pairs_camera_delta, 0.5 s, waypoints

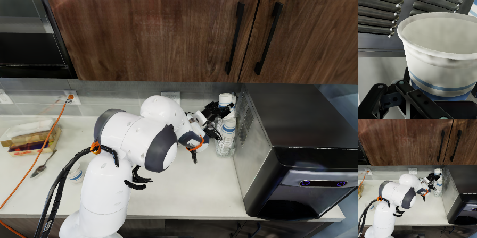R 249 -85 991, 81 -54 21, -44 -33 84, 73. Camera 1004, 2 -73 -68

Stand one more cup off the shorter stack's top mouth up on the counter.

position x=+2 y=-1 z=+3 rotation rx=+0.1 ry=+0.3 rz=+0.0 grip=-1
